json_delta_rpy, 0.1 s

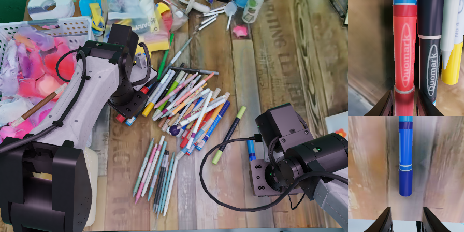R 191 -194 85, -1 0 -100, -9 -100 0, 29. L 424 88 26, 0 0 -100, -71 -70 0, 25. Camera 157 8 723, 31 -5 -95, -15 -99 0

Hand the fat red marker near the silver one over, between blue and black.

{"right": {"grip": 0.30}, "left": {"position": {"x": 0.3, "y": -0.1, "z": -2.2}, "rotation": {"roll": 0.0, "pitch": 0.1, "yaw": -0.1}}}
